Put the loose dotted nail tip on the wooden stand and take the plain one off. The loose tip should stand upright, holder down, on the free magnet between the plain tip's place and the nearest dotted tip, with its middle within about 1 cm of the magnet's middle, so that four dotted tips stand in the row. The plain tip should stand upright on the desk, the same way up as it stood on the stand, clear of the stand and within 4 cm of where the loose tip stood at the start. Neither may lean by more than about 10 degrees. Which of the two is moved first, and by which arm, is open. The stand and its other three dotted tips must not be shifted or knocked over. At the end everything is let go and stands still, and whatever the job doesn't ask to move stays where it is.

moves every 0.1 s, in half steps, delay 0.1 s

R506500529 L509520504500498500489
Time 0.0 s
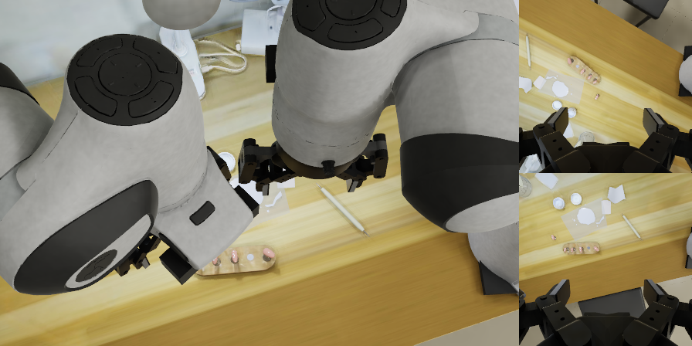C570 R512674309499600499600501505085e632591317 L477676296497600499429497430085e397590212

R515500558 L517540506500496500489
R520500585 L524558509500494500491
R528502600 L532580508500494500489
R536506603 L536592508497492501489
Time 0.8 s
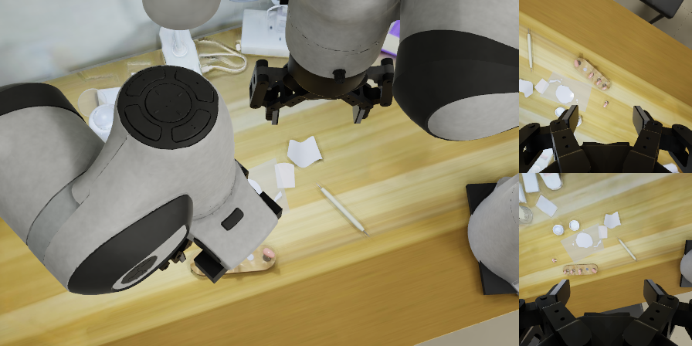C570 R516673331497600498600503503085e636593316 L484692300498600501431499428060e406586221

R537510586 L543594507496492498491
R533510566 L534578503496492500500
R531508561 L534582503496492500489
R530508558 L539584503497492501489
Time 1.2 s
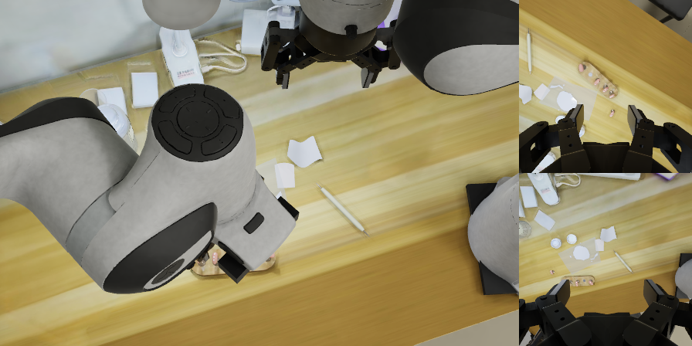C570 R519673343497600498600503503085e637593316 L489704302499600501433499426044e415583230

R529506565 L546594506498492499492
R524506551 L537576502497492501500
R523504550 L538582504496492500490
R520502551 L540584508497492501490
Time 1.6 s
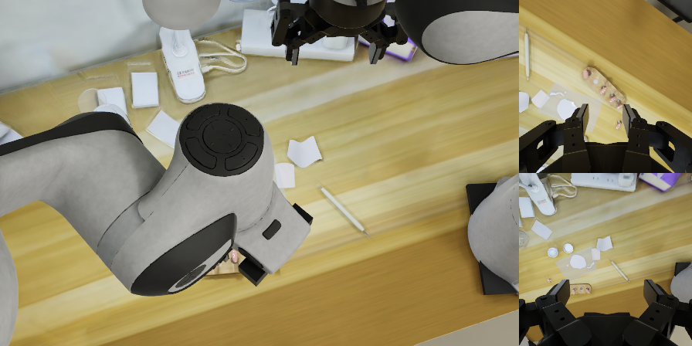C570 R522674350497600498600503503085e637594315 L493714303499600501434500425034e424583239

R518500555 L544586510498492499492
R515500543 L546588511497492501500
R511500527 L541584511497492501500
R508502517 L537574511497492501500
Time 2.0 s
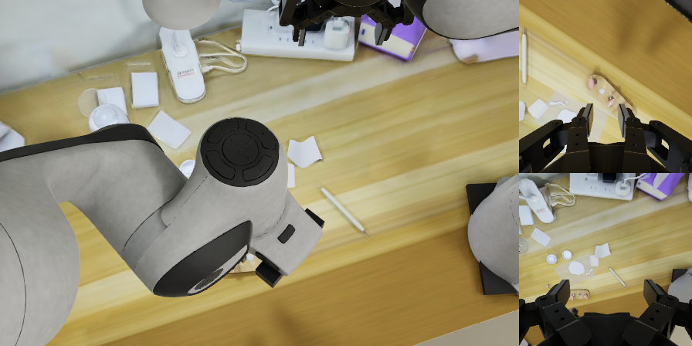C570 R523673355497600498600504503085e637594315 L497724304500600500436500423030e431584246

R506504511502496496500 L533562509499494502500
R506504510502496496500 L528552506
R506504510502496496500 L524544505499494502500
R505504509 L521538503
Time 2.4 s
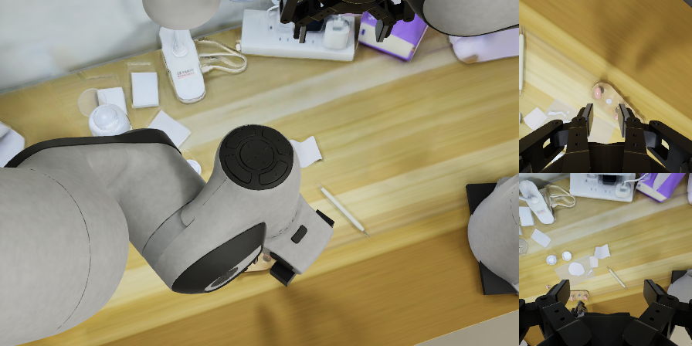C570 R523673355497600499600503504085e637594315 L500731306500600500438500421030e438586253

R504504506 L519534502
R503502504 L519532502
L519532502
L517532501500496500500
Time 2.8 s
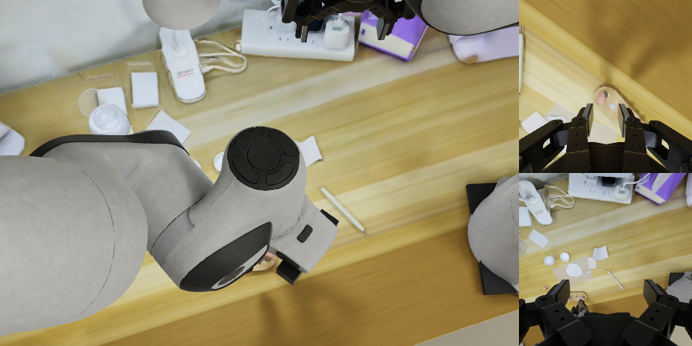C570 R524674356498600499600502505085e637594315 L502734306500600500439500421030e441587256

L515526501
L512522499
L510516498
L510514498
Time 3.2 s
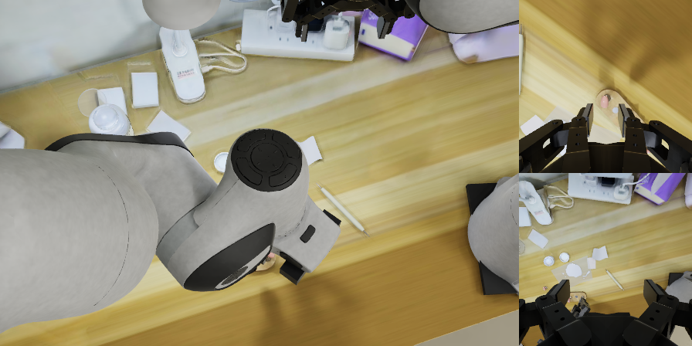C570 R524674356498600499600502505085e637593315 L502735307501600499440500420030e442588257

L508512497
L508512497
L506512496
L505508498
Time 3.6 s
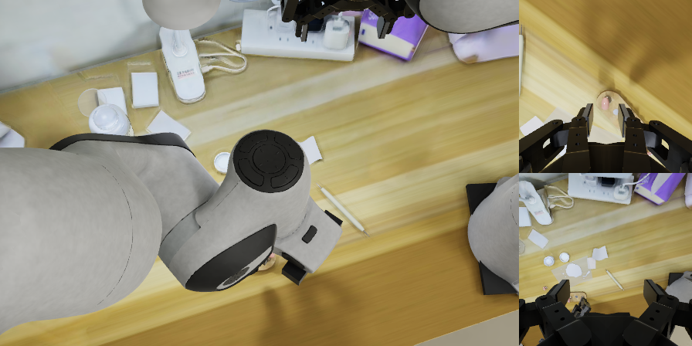C570 R524674356498600499600502505085e637593315 L503736306500600500440500420030e443589258

L503504499
hold
hold
hold
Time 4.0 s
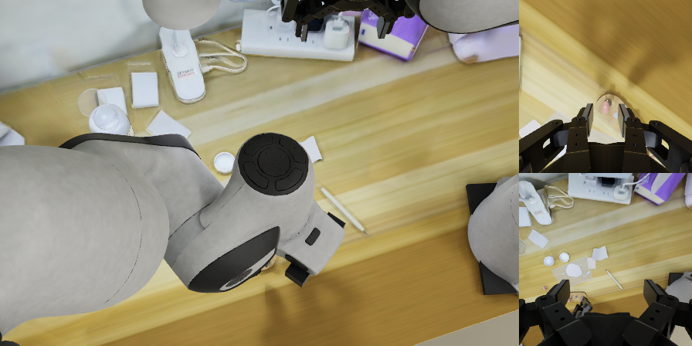C570 R524674356498600499600502505085e637593315 L504737306500600500440500420030e445589259

hold
L499516502502502501500
L500532504503506499500
L500540504501506498500
L496544503500506500500
L494534504
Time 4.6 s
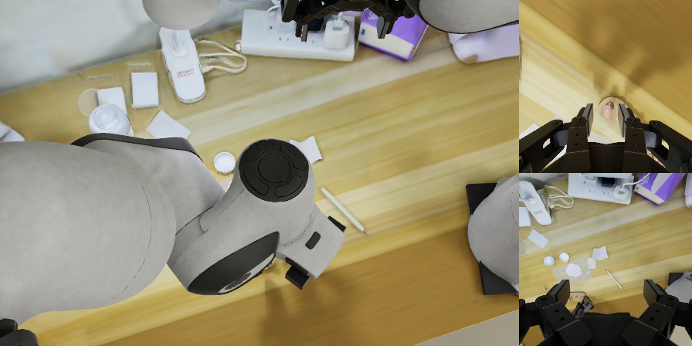C570 R524674356498600499600502505085e637593315 L504741306501600501439501421030e446591261

L495524506
L497512507
L498504508
L498502508
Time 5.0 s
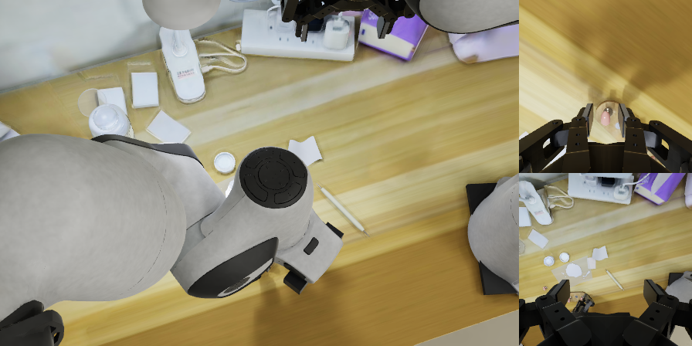C570 R524674356498600499600502505085e637593315 L504744306501600500438501422030e448592263

L497500507
L497502507500502500470
L495502506500502500470
L498502504500502500473
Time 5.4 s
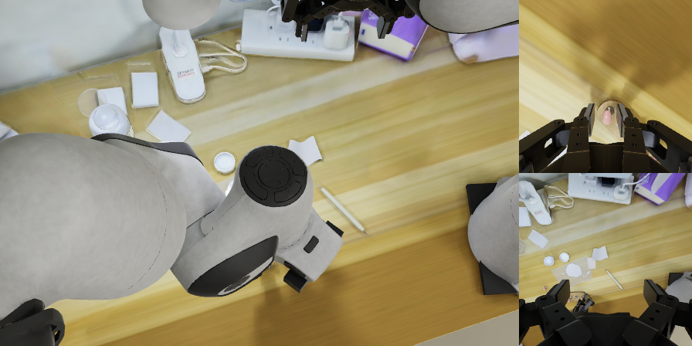C570 R524674356498600499600502505085e637593315 L504744307501600500438501421017e448592263

L499502502500502500483
L500502500500502500491
L498502499500502500491
L498502499500502500491
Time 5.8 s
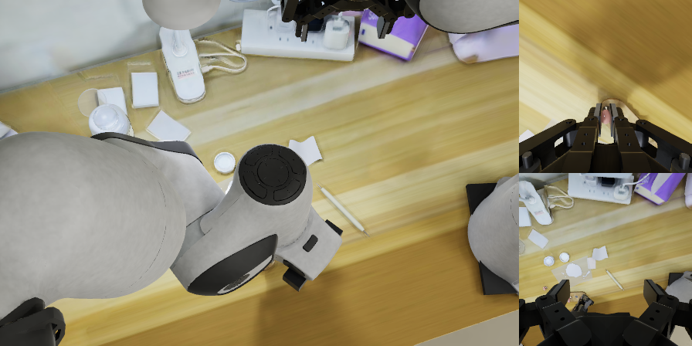C570 R524674356498600499600502505085e637593315 L504744307501600501438501422009e448592263

hold
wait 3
L496476498
L495450497499498502491
L465430508499512502491
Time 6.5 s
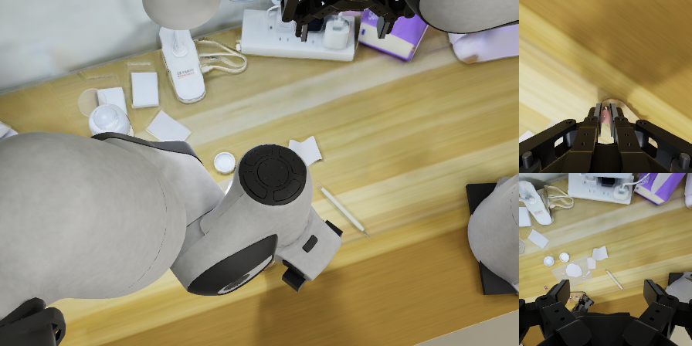C570 R524674356498600499600502505085e637593315 L504743307501600501437501422009e447591262

L434410518497526501491
L408422525497530501491
L389442525497528501491
L385462519497526501491
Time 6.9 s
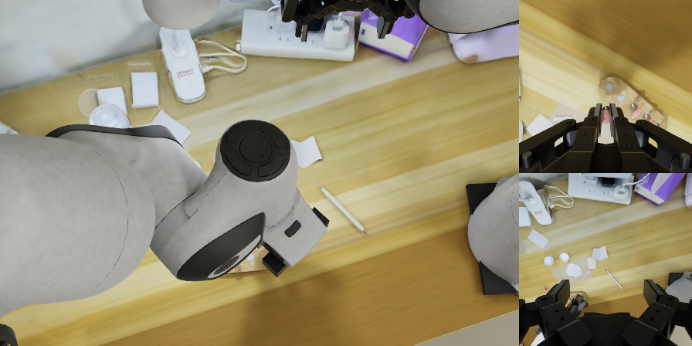C570 R524674356498600499600502505085e637593315 L493735314500600501425501434009e440588258

L412476505497520501491
L417480503497520501491
L418480506497522501491
L412480514498526499491
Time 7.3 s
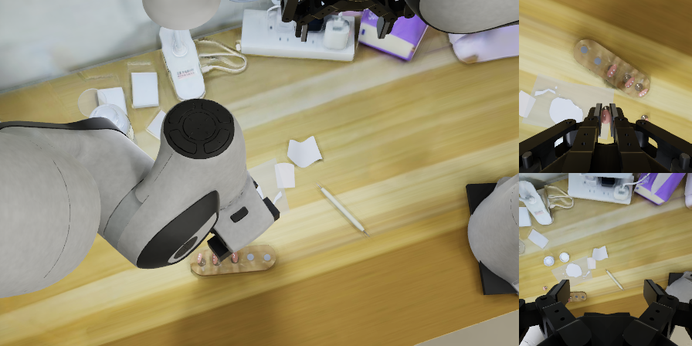C570 R524674356498600499600502505085e637593315 L483735316499600500419500442009e435587257

L406488517498530499491
L410494517498530499491
L426496512499526497491
L452508504499526497491
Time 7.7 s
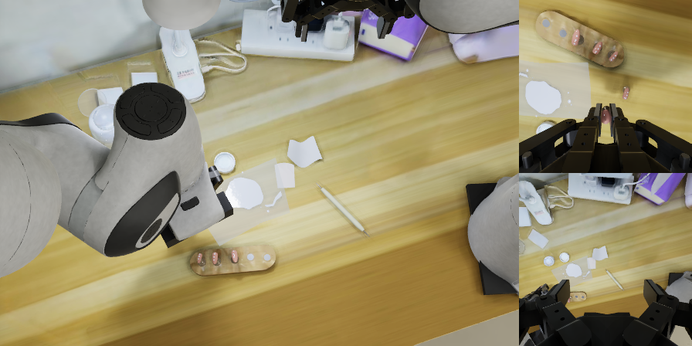C570 R524674356498600499600502505085e637593315 L469736321499600500411498455009e433586257

L472518498502524496491
L486524493501522498491
L490528493499518497491
L492522494498512499491
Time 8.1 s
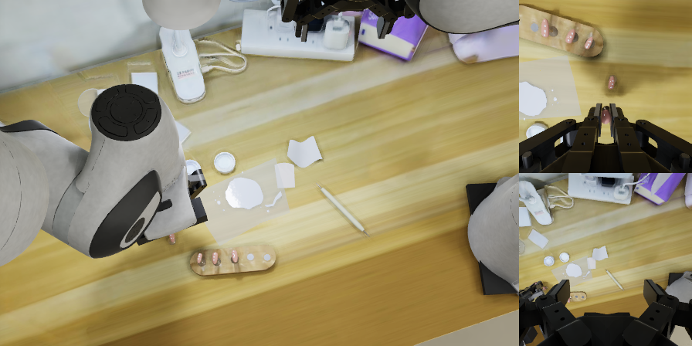C570 R524674356498600499600502505085e637593315 L466739321499600500406499467009e433587259

L493518497
L495514497
L496514500
L497514501
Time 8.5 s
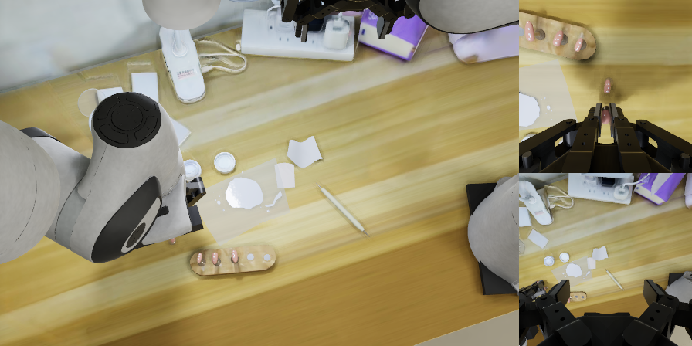C570 R524674356498600499600502505085e637593315 L465742321499600500404499471009e435588262

L497516501
L500510500
L500504500
hold
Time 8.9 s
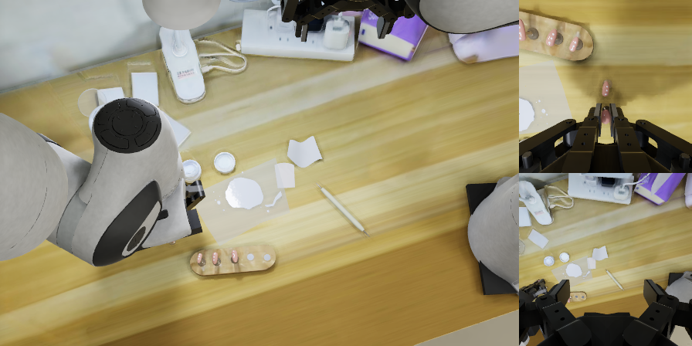C570 R524674356498600499600502505085e637593315 L465745321499600500404499471009e436589264

L501496503
L501494503
L501494503
L502494501
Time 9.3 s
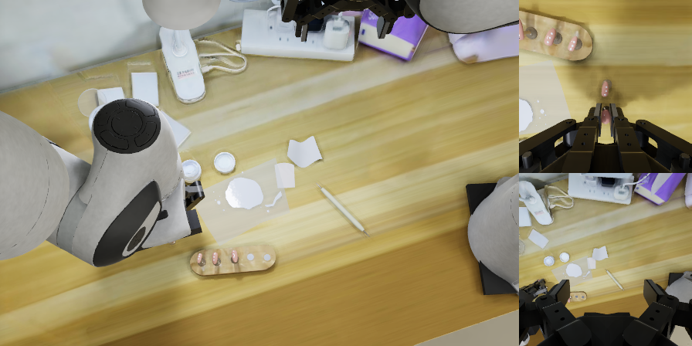C570 R524674356498600499600502505085e637593315 L464745321499600500405499470009e436589265

L504496500
L504496497
L504496497
L501496498
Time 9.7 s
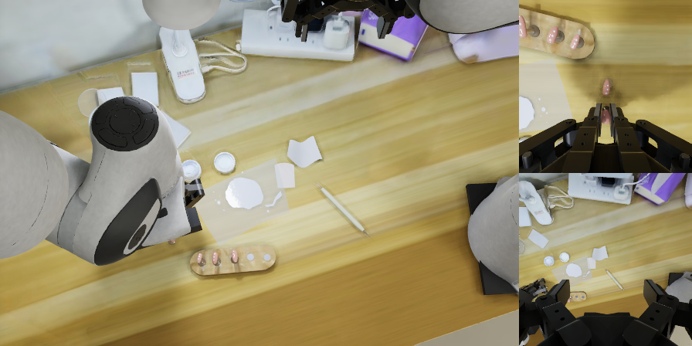C570 R524674356498600499600502505085e637593315 L465744321500600500405500470009e436589265

hold
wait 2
L501502498500506500491
L503508499500510500491
L504510497500512500491
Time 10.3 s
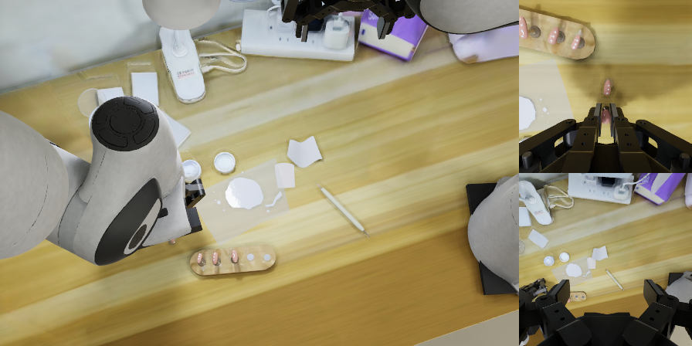C570 R524674356498600499600502505085e637594315 L465744321500600500404500472009e436589265

L501512498500514500491
L501512498500510500521
L500512500500506500521
L498512499500502500520
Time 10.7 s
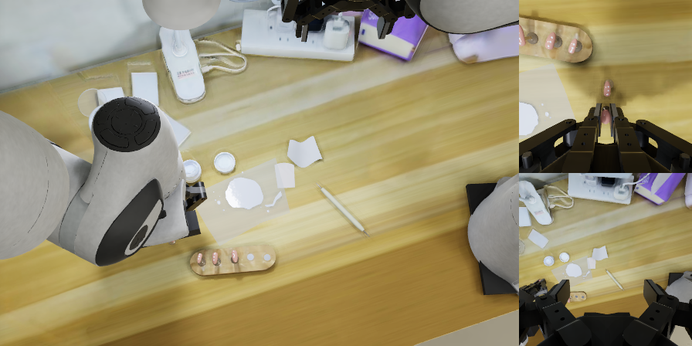C570 R524674356498600499600502505085e637594315 L466744321500600500403500477019e436589265

L498512499500500500511
L500512500
L500512500
L502510501
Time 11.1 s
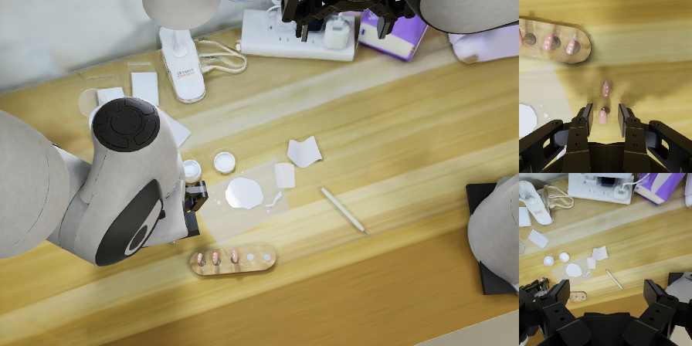C570 R524674356498600499600502505085e637594315 L465745321500600500403500477030e436589265

L502506501
hold
hold
hold
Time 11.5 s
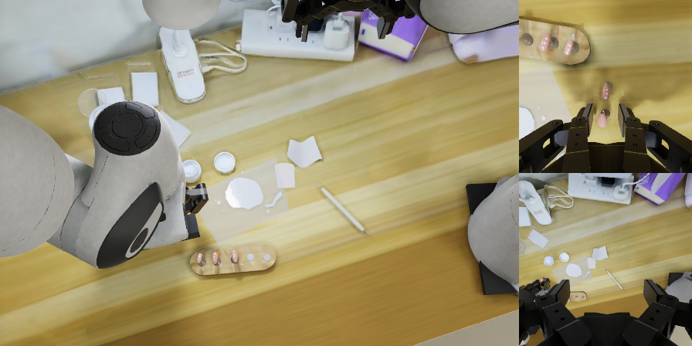C570 R524674356498600499600502505085e637594315 L466746321500600500403500477030e437590266

hold
L502498490
L503500479
L505500471
L504500469
L502498472
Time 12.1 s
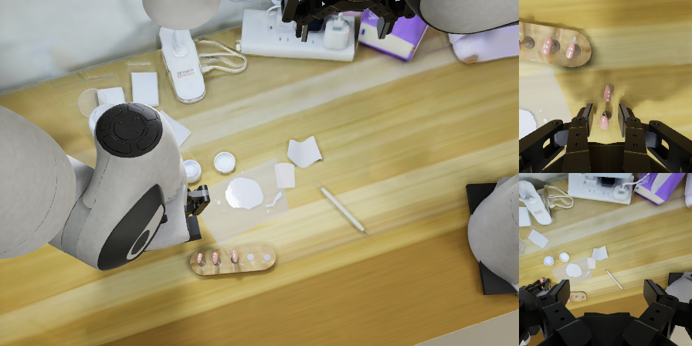C570 R524674356498600499600502505085e637594315 L466747319500600500402500478030e437590266

L504496473
L505496471
L506494468
L507494466
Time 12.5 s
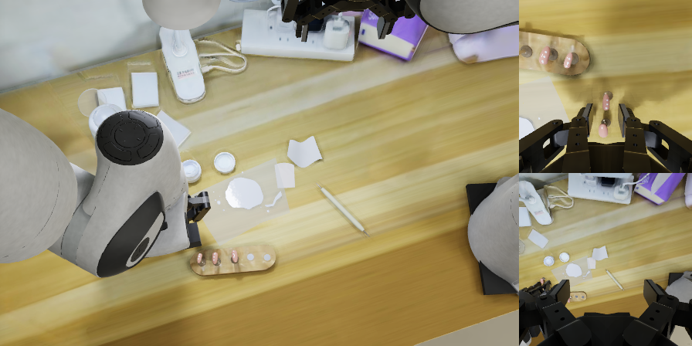C570 R524674356498600499600502505085e637594315 L466747317500600499402500479030e437590266

L505492471
L504490478
L502488481
L501488483
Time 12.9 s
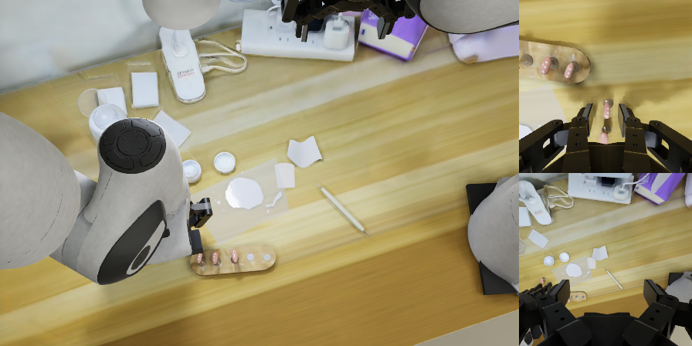C570 R524674356498600499600502505085e637594315 L467748316500600499402500478030e437590265

L501488483
L501488483
L501490485
L500492491
L497494496
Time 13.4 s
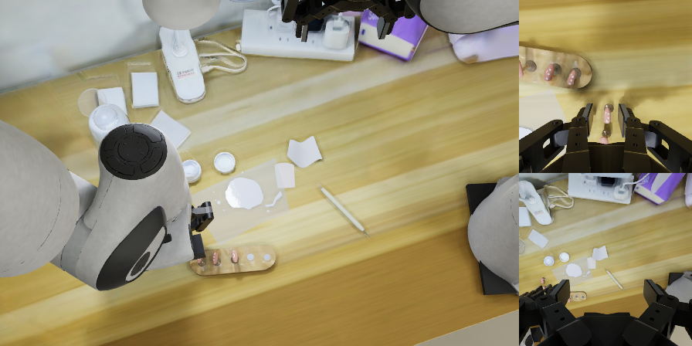C570 R524674356498600499600502505085e637594315 L468746313500600500403500477030e437589264

L496498503
L496500505
L496502505
L499504502
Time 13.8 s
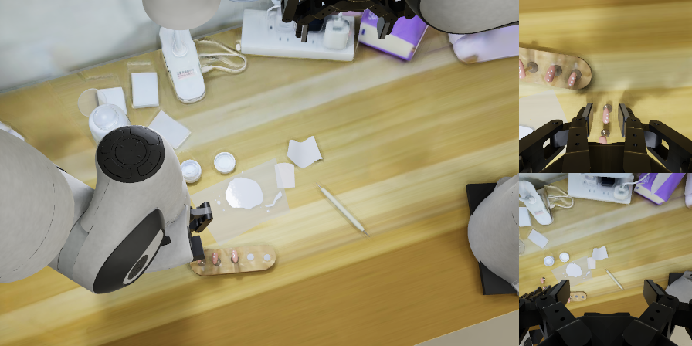C570 R524674356498600499600502505085e637594315 L467746313500600500403500476030e436588263

L499504502
hold
hold
hold
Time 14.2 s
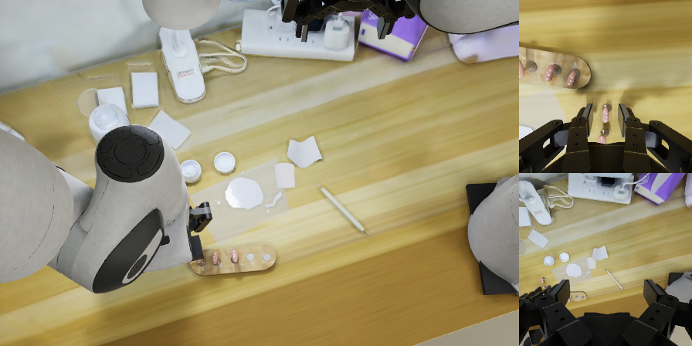C570 R524674356498600499600502505085e637594315 L467746313500600500403500477030e436588263

hold
hold
L502504501500500500470
L502504501500500500470
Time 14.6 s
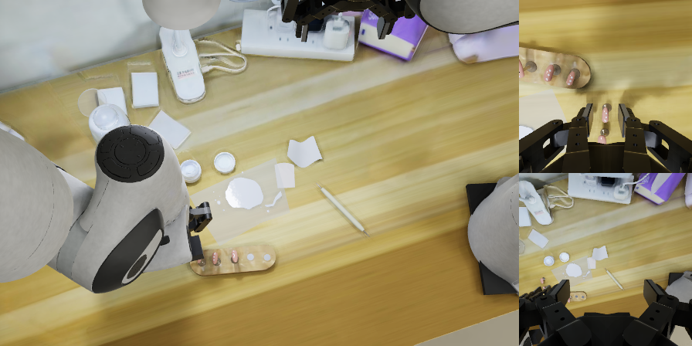C570 R524674356498600499600502505085e637594315 L467746313500600500403500477022e436588263

L502504501500500500473
L501502503500500500483
L501502503500500500492
L501502503500500500493
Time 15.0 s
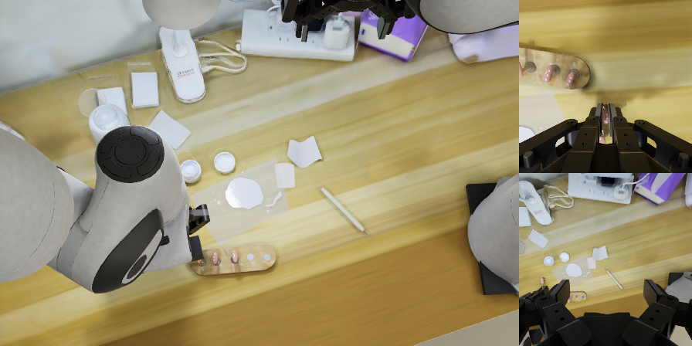C570 R524674356498600499600502505085e637594315 L467746314500600500403500477007e436588263

L501502503500500500493
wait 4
L500492500
L500482500
L500468500500484500493
L499454497500468500493
L500438496497456501493
L500426491497450501493
L515422487498446499493
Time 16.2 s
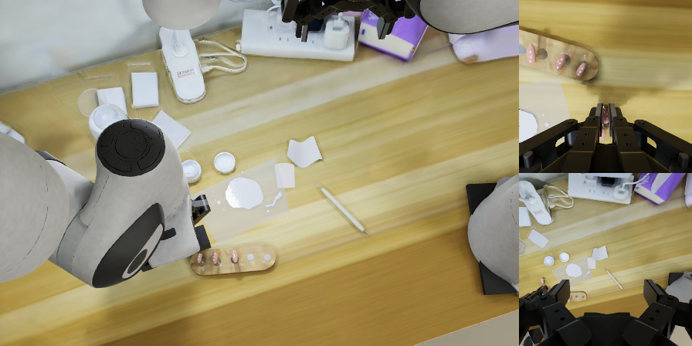C570 R524674356498600499600502505085e637594315 L468741315500600500410500456007e434587259

L529426481500446500493
L543442474498444499493
L555460468497444501493
L559472468497444501493
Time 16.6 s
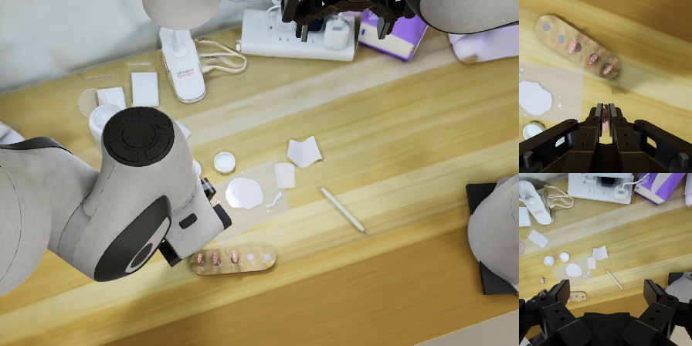C570 R524674356498600499600502505085e637594315 L473735314501600501424501435007e432585254

L561480469497444501493
L557484474497444501493
L551488476496444503493
L548492478495444502493
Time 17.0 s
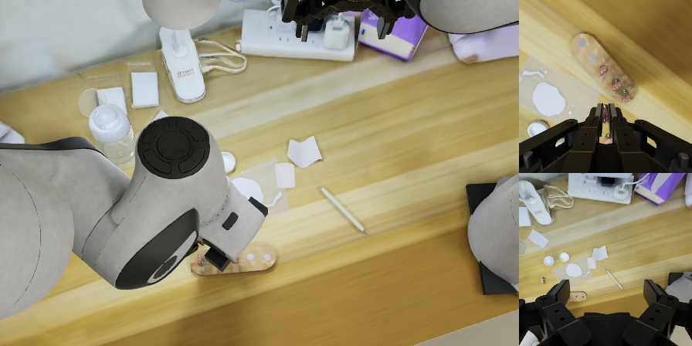C570 R524674356498600499600502505085e637594315 L483734311501600502445502416007e433585253

L545494479495446502493
L542494480495446502493
L537496482496448503493
L527494484496460503493
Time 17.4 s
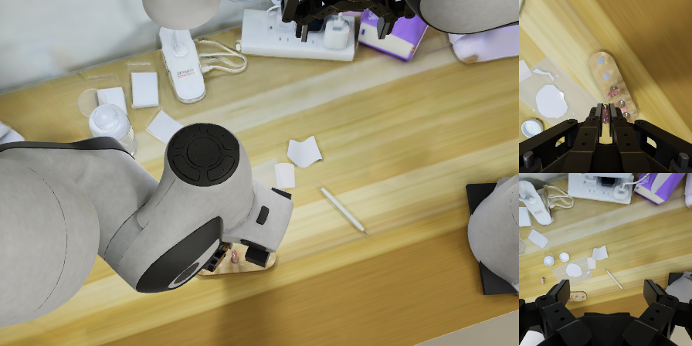C570 R524674356498600499600502505085e637594315 L490734309502600501470502405007e436586254

L522494486496464503493
L517494488496466503493
L517494488496466503493
L512494488496474503493
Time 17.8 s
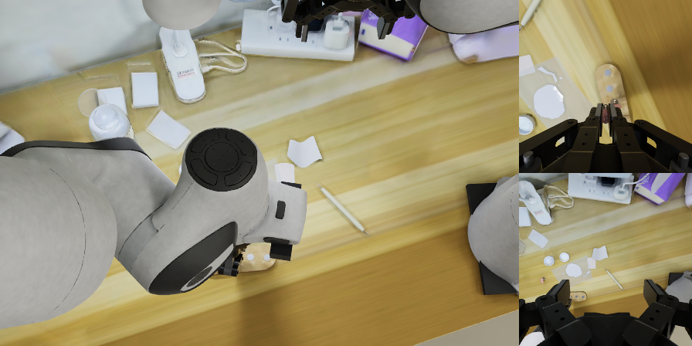C570 R524674356498600499600502505085e637594315 L493735308502600501488501401007e438586255

L514494489496472503493
L514494489496468503493
L514494489496466503493
L510492489496476503493
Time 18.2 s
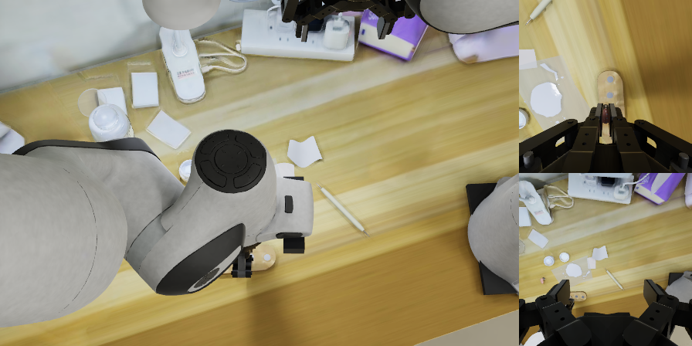C570 R524674356498600499600502505085e637594315 L495735308502600501503501400007e439587256

L507490490498486504493
L502490492498494504493
L500488491
L499488493
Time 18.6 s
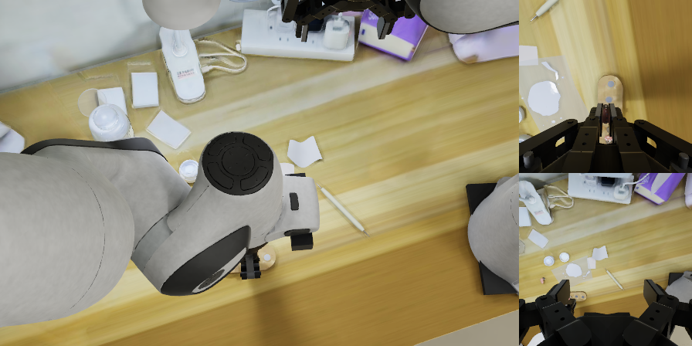C570 R524674356498600499600502505085e637594315 L496736307501600501508501400007e440587256

L497488492
L499488493
L498488495
L497490496
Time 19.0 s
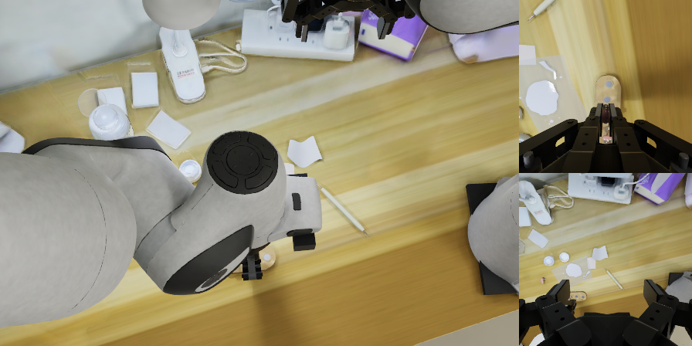C570 R524674356498600499600502505085e637594315 L497735307500600500509500400007e439587256

L496490498
L496494500
L496498500
L495500497
